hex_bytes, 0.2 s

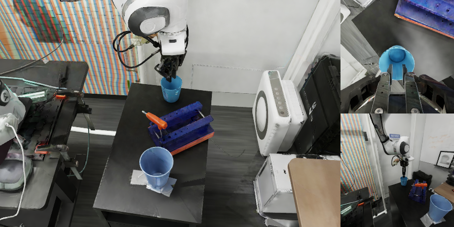R 1 710 688, -1 100 0, -66 0 -75, 20. Camera 821, 0 80 60, 100 0 0

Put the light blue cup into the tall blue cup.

8057F9854800800800C6D
